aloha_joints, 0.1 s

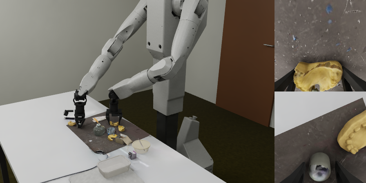R joints -42 -12 71 29 -110 -33 -38, 634 -160 18, 8 -4 -100, -37 -93 0, 44. L joints 35 13 -87 -62 -32 26 55, 423 -58 17, 1 0 -100, -86 52 0, 64. Torso joints -40. Base. Head 0 57. Camera 1299 1518 901, -53 -78 -34, -83 56 0
[0.615, 0.227, -1.521, -1.081, -0.551, 0.452, 0.967, 0.71, -0.737, -0.213, 1.240, 0.499, -1.919, -0.584, -0.671, 0.49, -0.040, 0.000, 0.000, 0.000, 0.000, 1.000]

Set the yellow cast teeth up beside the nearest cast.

[0.615, 0.226, -1.523, -1.075, -0.551, 0.450, 0.959, 0.85, -0.737, -0.212, 1.241, 0.497, -1.918, -0.584, -0.669, 0.20, -0.040, 0.000, 0.000, 0.000, 0.000, 1.002]
